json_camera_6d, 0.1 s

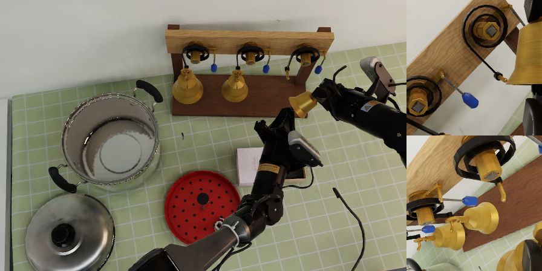R 245 -83 822, -40 -35 85, 67 52 53, 11. L 181 -44 856, 31 -85 43, 67 52 53, 6. Camera 987, 0 -34 -94
{"right": {"position": [0.245, -0.083, 0.822], "rotation": [0.624, -0.781, -0.027, 0.672, 0.518, 0.529], "gripper": 0.011}, "left": {"position": [0.181, -0.044, 0.856], "rotation": [0.671, -0.130, -0.730, 0.674, 0.518, 0.527], "gripper": 0.006}}

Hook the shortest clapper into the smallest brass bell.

{"right": {"position": [0.245, -0.085, 0.821], "rotation": [0.627, -0.778, -0.035, 0.669, 0.515, 0.536], "gripper": 0.000}, "left": {"position": [0.166, -0.037, 0.891], "rotation": [0.717, -0.161, -0.678, 0.639, 0.538, 0.549], "gripper": 0.000}}
